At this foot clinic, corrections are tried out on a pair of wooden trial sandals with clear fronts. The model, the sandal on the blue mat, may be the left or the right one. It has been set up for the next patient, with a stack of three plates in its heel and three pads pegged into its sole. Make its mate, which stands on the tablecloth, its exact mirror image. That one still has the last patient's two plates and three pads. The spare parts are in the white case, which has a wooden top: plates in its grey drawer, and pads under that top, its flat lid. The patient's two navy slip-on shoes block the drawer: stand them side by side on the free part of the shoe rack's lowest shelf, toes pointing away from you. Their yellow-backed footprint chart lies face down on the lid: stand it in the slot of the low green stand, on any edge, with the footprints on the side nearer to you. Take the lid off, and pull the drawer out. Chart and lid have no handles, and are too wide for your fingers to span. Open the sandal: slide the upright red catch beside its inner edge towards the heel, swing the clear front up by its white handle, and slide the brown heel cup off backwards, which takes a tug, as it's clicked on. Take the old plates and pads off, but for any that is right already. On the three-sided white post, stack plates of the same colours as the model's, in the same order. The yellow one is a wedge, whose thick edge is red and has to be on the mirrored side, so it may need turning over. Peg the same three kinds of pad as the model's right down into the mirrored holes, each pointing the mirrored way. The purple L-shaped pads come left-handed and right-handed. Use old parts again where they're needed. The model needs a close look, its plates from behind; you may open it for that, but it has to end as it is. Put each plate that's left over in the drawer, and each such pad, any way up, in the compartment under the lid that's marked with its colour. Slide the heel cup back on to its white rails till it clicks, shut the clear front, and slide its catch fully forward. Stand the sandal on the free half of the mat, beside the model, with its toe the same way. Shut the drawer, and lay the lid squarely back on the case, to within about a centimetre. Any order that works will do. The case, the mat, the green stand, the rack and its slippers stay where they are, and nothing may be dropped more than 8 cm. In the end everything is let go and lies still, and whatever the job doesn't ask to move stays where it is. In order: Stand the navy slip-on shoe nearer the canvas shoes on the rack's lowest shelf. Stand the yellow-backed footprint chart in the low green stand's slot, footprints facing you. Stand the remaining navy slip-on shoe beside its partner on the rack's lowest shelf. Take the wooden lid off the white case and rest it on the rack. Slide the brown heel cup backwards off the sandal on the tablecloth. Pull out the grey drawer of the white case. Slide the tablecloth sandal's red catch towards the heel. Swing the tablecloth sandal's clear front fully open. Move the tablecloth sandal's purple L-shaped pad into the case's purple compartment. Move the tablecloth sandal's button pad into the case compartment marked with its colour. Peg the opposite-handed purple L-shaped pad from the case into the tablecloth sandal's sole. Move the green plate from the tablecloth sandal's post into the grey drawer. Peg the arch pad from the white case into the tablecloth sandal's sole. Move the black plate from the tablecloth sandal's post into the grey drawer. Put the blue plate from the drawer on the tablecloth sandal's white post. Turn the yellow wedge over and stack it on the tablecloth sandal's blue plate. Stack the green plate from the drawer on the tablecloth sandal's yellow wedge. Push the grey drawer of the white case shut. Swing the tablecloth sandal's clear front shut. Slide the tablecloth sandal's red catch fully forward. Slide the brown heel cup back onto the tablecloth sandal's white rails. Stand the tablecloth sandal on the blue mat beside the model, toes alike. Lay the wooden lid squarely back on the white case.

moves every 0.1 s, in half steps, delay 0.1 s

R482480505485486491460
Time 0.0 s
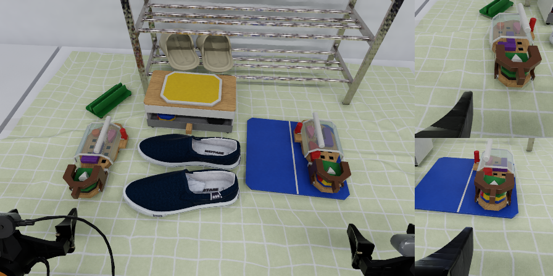C551 R581617296501543590600499500100 L426620300496547588600503503100

R467460510469472482460
R449444525462458474460
R442440535462452474466
R435452548463448476479
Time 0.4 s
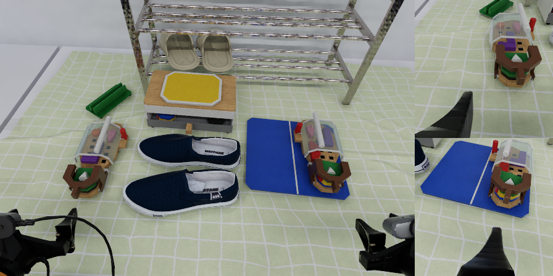C551 R575611299492558581598491516046 L426620300496547588600503503100

R429460554465444480493
R420470565469438484500
R416476571471436488500
R410486577475436491500
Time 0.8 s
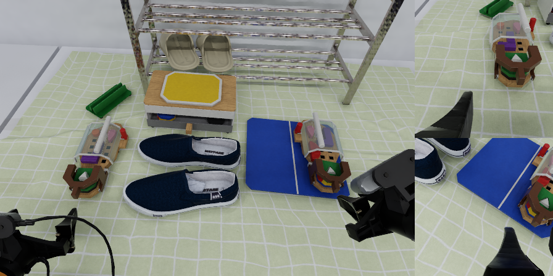C551 R563605309477575562586487549032 L426620300496547588600503503100

R404494580478434497500
R397506584482432501500
R393516584484430505500
R389528585489430511500
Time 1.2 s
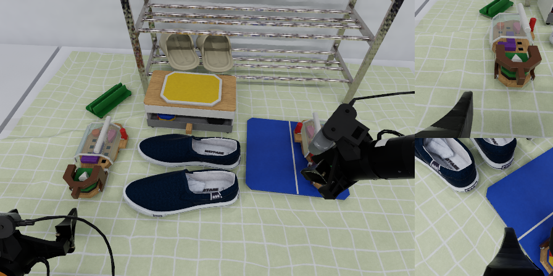C551 R547605323460583539563494578032 L426620300496547588600503503100

R387536583493430516500
R388548577497432520500
R388556573499434524500
R391564562504438528500
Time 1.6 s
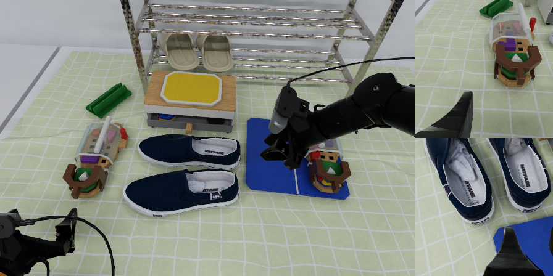C551 R529613339443581516530502596032 L426620300496547588600503503100

R395570556506442532500
R432544532505462524500
R465516512503480514500
R486496501502492506500
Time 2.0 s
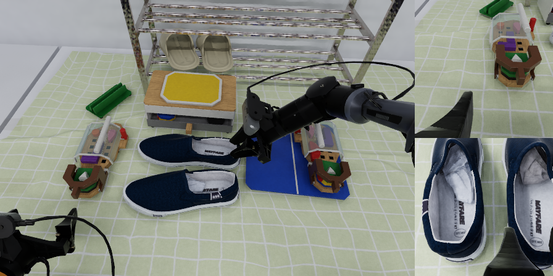C551 R515625347431572500503503600032 L426620300496547588600503503100

R492490498502496504500
R492494498
R494494498
R494494498
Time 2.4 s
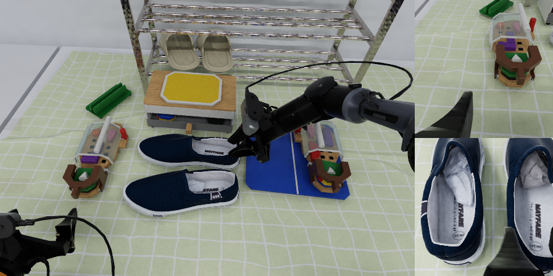C551 R515624348430571499501502600032 L426620300496547588600503503100

R496496498
hold
hold
hold
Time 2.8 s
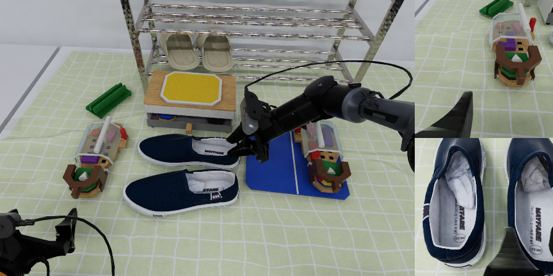C551 R514624347429571499500502600032 L426620300496547588600503503100

hold
R484518495
R465536488
R451552489498502500500
R448562493
R456558499
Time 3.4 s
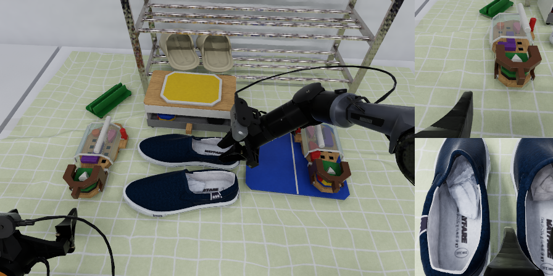C551 R507628346428570497499502600032 L426620300496547588600503503100

R466548500
R482530503
R494516504
R502514504500502498467
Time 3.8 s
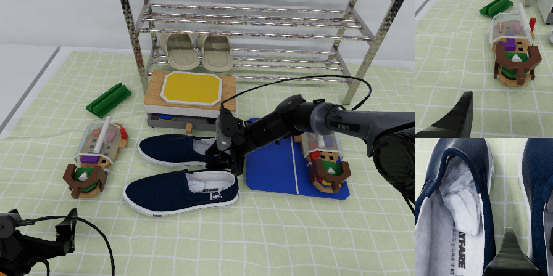C551 R501634345428570497499503600032 L426620300496547588600503503100

R506510506502502498467
R506510506500504498482
R504510504500502498488
R504510504502502498488
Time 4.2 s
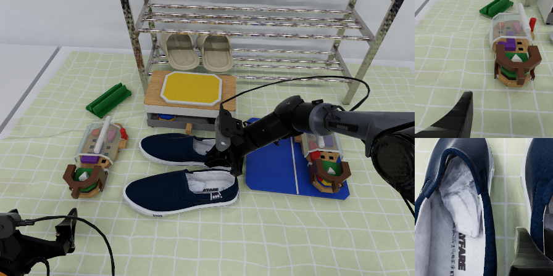C551 R501634345428570497499503600012 L426620300496547588600503503100

R504508502500502498488
R504490500
R504470500
R504434500
R504398502
R500376502
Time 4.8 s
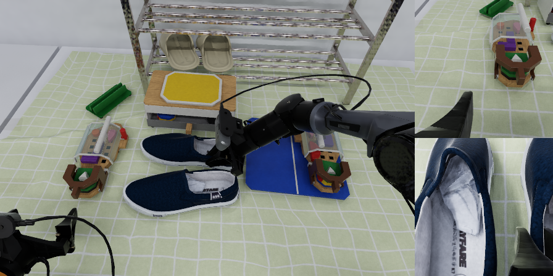C551 R502633345430572497500504600012 L426620300496547588600503503100

R496360500504498506490
R494384498506496508490
R494416498506496508490
R494442498506498508490
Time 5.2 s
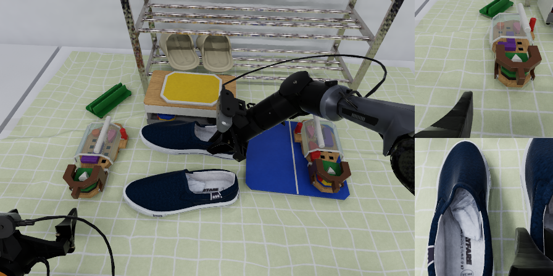C551 R502621345431573497501506600012 L426620300496547588600503503100

R496450498506498508490
R494450500506498508490
R494450498506498508490
R496456500506498506490
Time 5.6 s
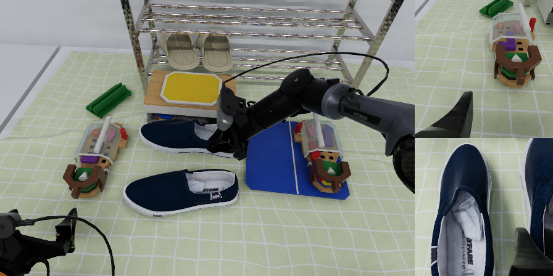C551 R502620345431572497501505600012 L426620300496547588600503503100

R496468502504500506490
R498482502
R498494502
hold
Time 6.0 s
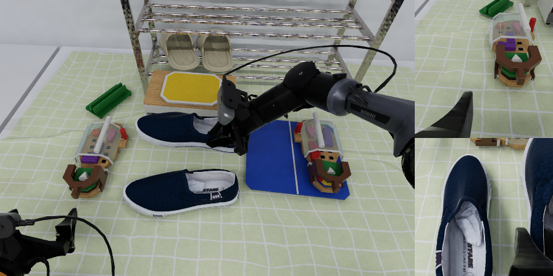C551 R502615345429571498500503600012 L426620300496547588600503503100

hold
hold
R514472505500506500490 L511462515495514518500
R529442508500510500490 L522424529490530535500
R559418521500524500490 L533396552491542549500
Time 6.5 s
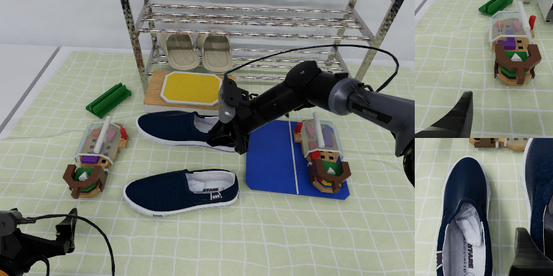C551 R503613345429570499502504600012 L427618300497549587600507500100

R582408533502534498490 L538390568493546552500
R607432548500548496490 L543406582491546555500
R620460559500558496490 L547416593493548552500
R630488563498564496490 L554430605495550552500
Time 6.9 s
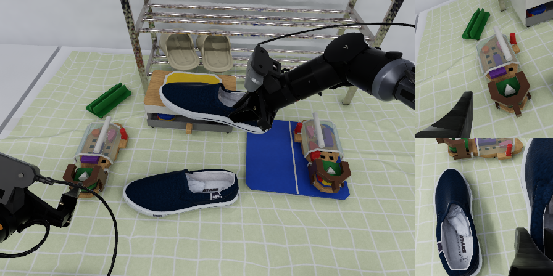C551 R516598351429570513522503598012 L432602311503556583590534474100

R634506564498566496490 L563440615495552550500
R638518562498568496490 L567456622497550546500
R638520558500568494490 L575470626499552546500
R635526552498568494490 L582488627499552544500
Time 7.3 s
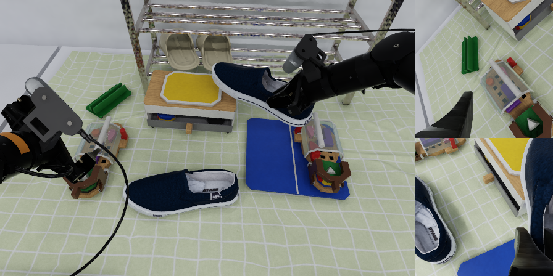C551 R538597359439571535555505584012 L441593330509562578564556448100

R635528548498566492490 L586502627500552542500
R631532549498566492490 L589520623500550540500
R629534549497568490490 L591526619502550538500
R621536553499568490490 L593542613504548538500
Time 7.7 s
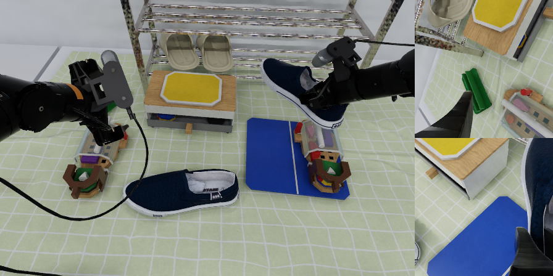C551 R558601366456573552581507559012 L454596351515568572530566431100

R614536558501568490490 L592552607504548536500
R600532570506562492490 L594564599504548534500
R589532579508558492490 L594572593504546532500
R574520604514548493490 L595582583504546530500
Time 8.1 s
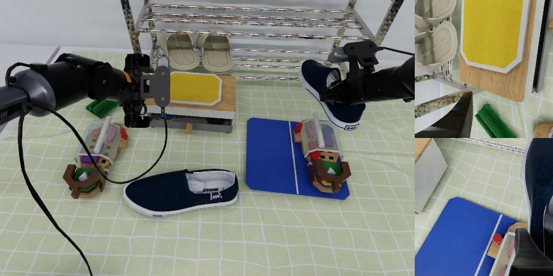C551 R574606373478575562596507526012 L468606369520572566495568427100

R559504625520540495490 L592588575506546530500
R540496640520526493490 L565558548505530518500
R522496645518514493490 L535524524504514508500
R512500636516504491490 L517498509
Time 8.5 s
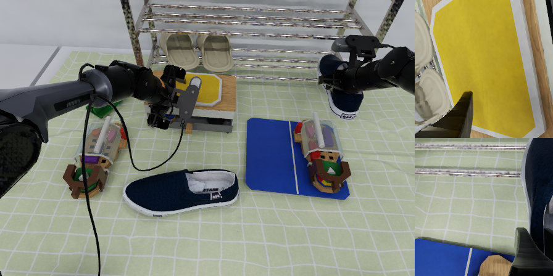C551 R583610391492573567600507504012 L479621379523576561469565431100

R505506622512500491490 L510488507
R502506604507498490490 L510490505
R503502592507498490490 L508492506
R504502574507500490490 L506494504
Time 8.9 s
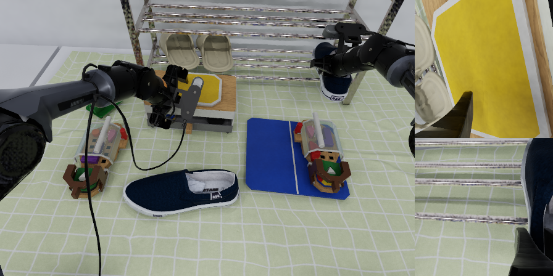C551 R584613410493572569600507503012 L480620380523575562468566432100

R503500560507500490490 L504498502
R504508540508500492490
R501516524508500492490
R501512516508500492490
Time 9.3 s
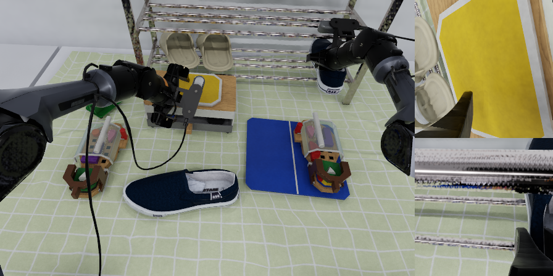C551 R584614418493572569600507503012 L481620380524574563469567433100

R503510516508500492490
R501510514506500492490
R501510514506500492490
R501510514506500492490
R501510512506500492490
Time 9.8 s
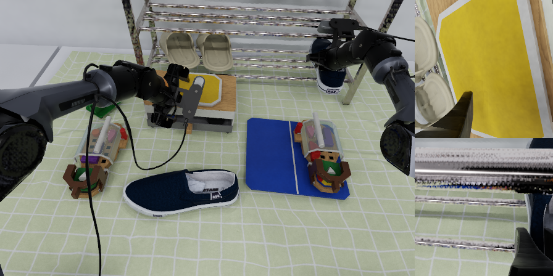C551 R584615418493571570600506503012 L481620380524574562469567432100

R501508510506500494490
R502506506
R502504504
R502504500
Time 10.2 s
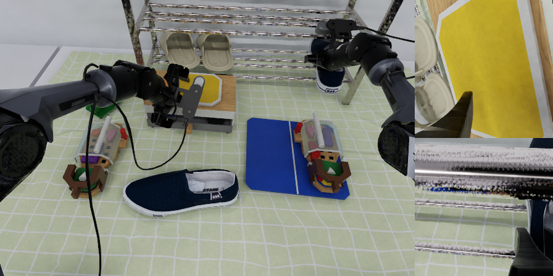C551 R584615420495570572600503503012 L481620380524574562469567432100

R502504498
R502504498
R500504498
R500504498
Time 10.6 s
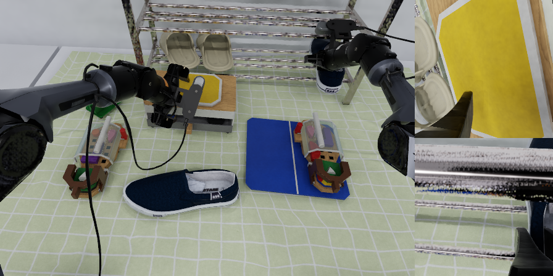C551 R584615420496569572600503503012 L481620380524574562469567432100

R500504498
R500504498
R498504498
R498504498
hold
L500524502500502498500
L502548504
L498556496
L491556486
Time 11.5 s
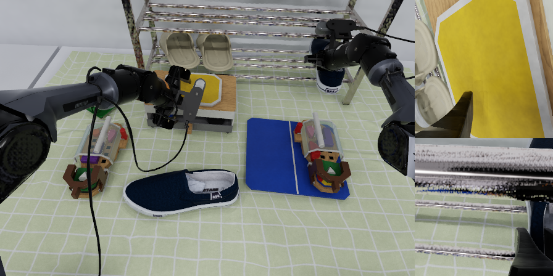C551 R584615420496569572600503503012 L482623381525573563468568434100

L489534487
L489520491
L489518489494500502500
L491518488492500502500
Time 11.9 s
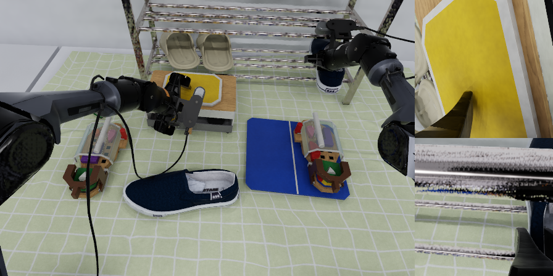C551 R584615420496569572600503503012 L482626381526572565469569435100

L491518488492500502500
L491518488492500502500
L491518488492500502500
L493516488494500502500
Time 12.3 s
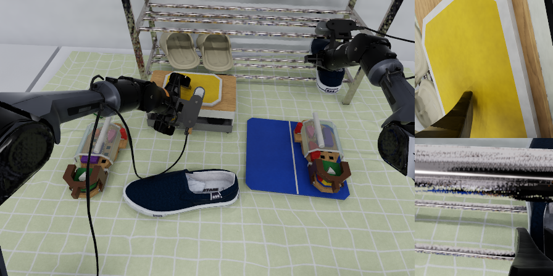C551 R584615420496569572600503503012 L482626381526572564469570435100

L493516488494500502500
L494514492
L496512494
L496512494
